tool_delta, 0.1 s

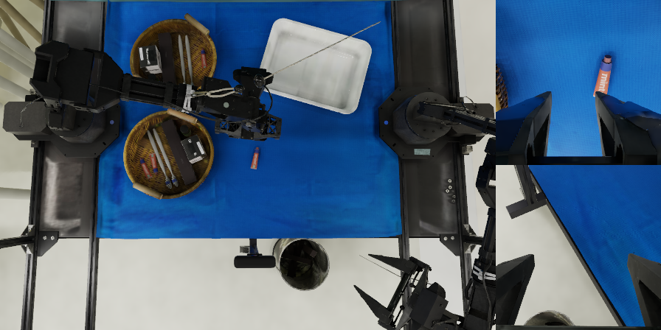R 262 754 -144, -73 54 41, 49 0 87, 69. L 0 853 185, -2 100 0, 100 2 -9, 31. Camera 958, 1 99 12, 100 -1 0

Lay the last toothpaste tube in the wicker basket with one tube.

R500500500500500500501 L476518503498500504501
